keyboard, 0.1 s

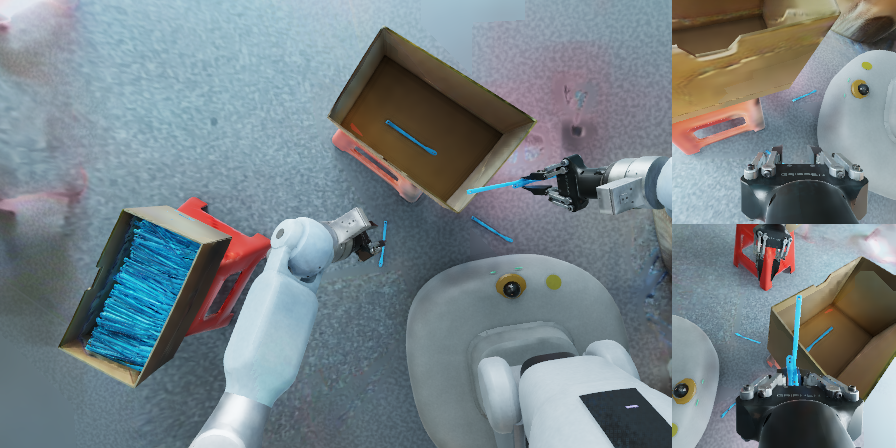R 259 951 -22, -52 85 -1, -22 -13 97, 16. L -9 1064 -136, 41 91 -4, 49 -26 -83, 36. Camera 1515, -10 99 -11, 100 10 0

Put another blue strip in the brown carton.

R> a6 r4 w3 x16 L> f5 s2 q1
